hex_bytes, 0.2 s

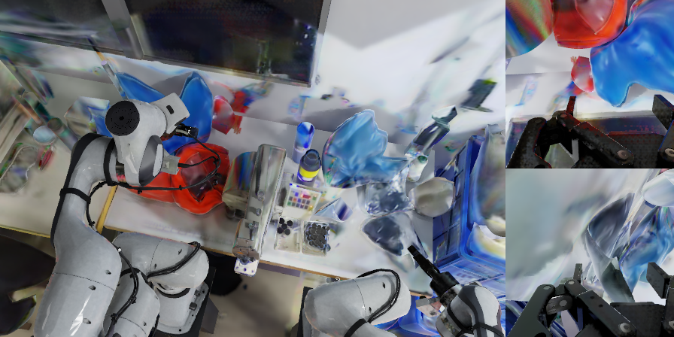R 539 1258 328, -35 40 85, -61 -78 12, 75. L -214 901 584, 10 87 49, -97 -2 23, 87. Camera 1284, 0 89 45, 100 0 0

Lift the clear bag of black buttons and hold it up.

80A807842800800800284800800800800800800016
